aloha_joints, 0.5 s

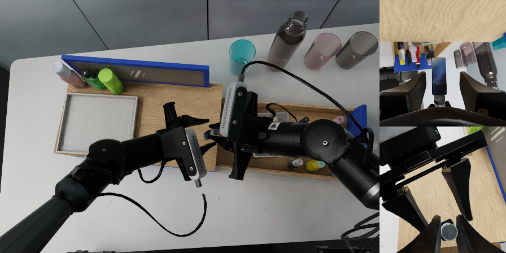R joints 29 92 -59 57 37 -91, 306 -17 224, 24 70 -67, 97 -24 9, 14. L joints -25 100 -49 84 -34 -43, 312 2 183, 30 -77 -56, 96 24 18, 45. Camera 196 -1 780, 22 6 -97, -4 -100 -7
[-0.438, 1.748, -0.852, 1.458, -0.593, -0.757, 0.46, 0.512, 1.611, -1.030, 0.988, 0.646, -1.584, 0.14]

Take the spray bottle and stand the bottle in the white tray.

[-0.462, 1.759, -0.852, 1.419, -0.573, -0.736, 0.44, 0.512, 1.611, -1.031, 0.988, 0.642, -1.579, 0.08]
